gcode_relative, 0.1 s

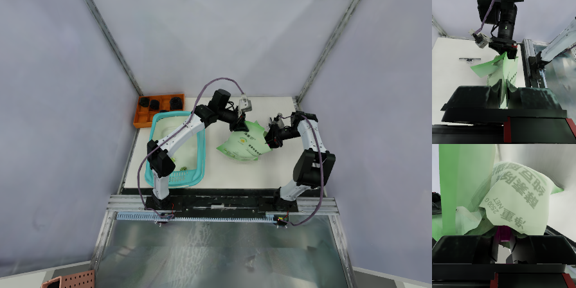R 258 -214 212, 10 82 -56, -15 -55 -82, 20. L 295 -128 303, -7 -92 -38, -99 3 13, 10. Camera -162 -7 970, 49 3 -87, 2 -100 -3

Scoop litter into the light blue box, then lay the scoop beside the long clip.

T1 G91 G1 X-1.3 Y-5.5 Z3.4 A-0.1 B0.2 C-0.3 S0.0
T2 G91 G1 X1.4 Y5.6 Z-1.4 A-1.5 B0.2 C-0.2 S0.4
